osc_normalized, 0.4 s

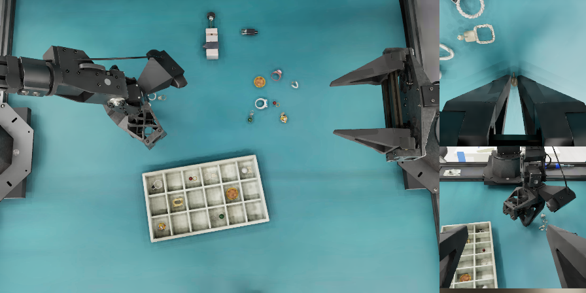R 4 -181 273, 1 100 -9, 100 -1 0, 64. L 57 157 12, -1 1 -100, -74 -67 0, 4. Camera -152 -8 794, 20 0 -98, -2 -100 0

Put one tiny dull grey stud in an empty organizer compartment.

[0.000, 0.000, 0.000, 0.000, 0.000, 0.000, -1.00, -0.022, -0.022, 0.203, 0.002, -0.002, -0.064, 1.00]
